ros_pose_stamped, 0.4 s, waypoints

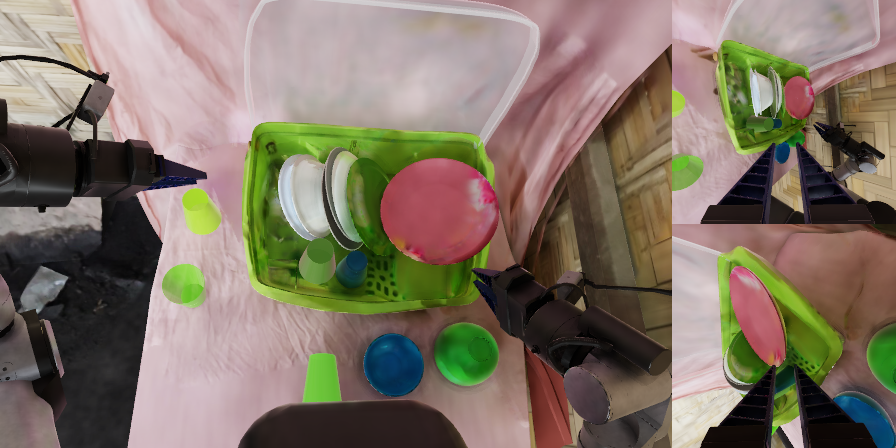R 345 -317 204, 69 19 -70, -64 -30 -71, 25. L 448 140 374, 29 -77 -56, -13 -61 78, 28. Camera 149 14 945, 37 -11 -92, -4 -99 10
right_pose: {position: {x: 0.3449, y: -0.3171, z: 0.2038}, orientation: {x: -0.765, y: 0.514, z: -0.252, w: 0.293}}
right_gripper: {position: 0.0247}
left_pose: {position: {x: 0.4481, y: 0.1398, z: 0.3741}, orientation: {x: 0.884, y: 0.005, z: 0.162, w: 0.439}}
left_gripper: {position: 0.0279}

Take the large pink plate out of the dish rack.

right_pose: {position: {x: 0.3925, y: -0.3054, z: 0.1548}, orientation: {x: -0.766, y: 0.510, z: -0.259, w: 0.294}}
right_gripper: {position: 0.0260}
left_pose: {position: {x: 0.4481, y: 0.1396, z: 0.3744}, orientation: {x: 0.884, y: 0.005, z: 0.161, w: 0.439}}
left_gripper: {position: 0.0283}
